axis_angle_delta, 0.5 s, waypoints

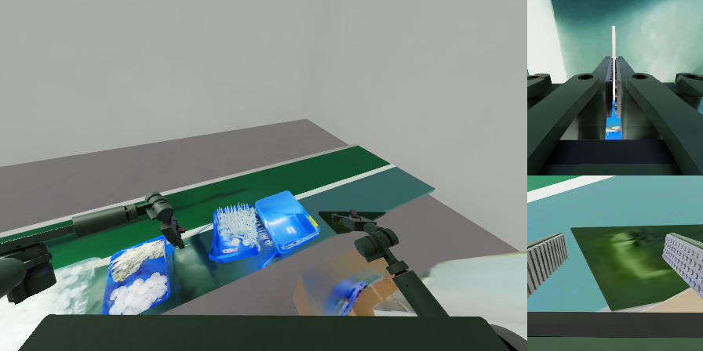R 675 -410 99, 76 1 -66, -2 -100 -4, 85. L 548 419 19, 0 0 -100, -93 -37 0, 2. Base. Camera 108 0 835, 78 0 -63, 0 -100 0

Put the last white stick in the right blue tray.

right position: 0.0 0.0 0.0
left position: 0.6 -17.1 7.1; rotation: -0.61 -0.24 -0.75 10.4; gripper: 0.0
base: 0.0 0.0 -0.1
